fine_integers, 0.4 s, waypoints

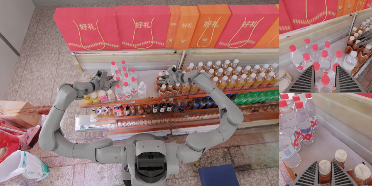R 618 -130 158, 44 55 -71, 78 -63 0, 31. L 519 216 307, 63 -44 -64, -57 -82 0, 52. Camera -140 42 1267, 50 0 -87, -1 -100 -1
61750,-13037,15791,-23736,-11352,-9835,3071,51873,21618,30655,25131,-7883,11770,5241

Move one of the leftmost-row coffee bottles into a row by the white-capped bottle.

61792,-13043,17319,-23734,-11350,-9853,1842,51871,21609,30659,25118,-7876,11763,5378
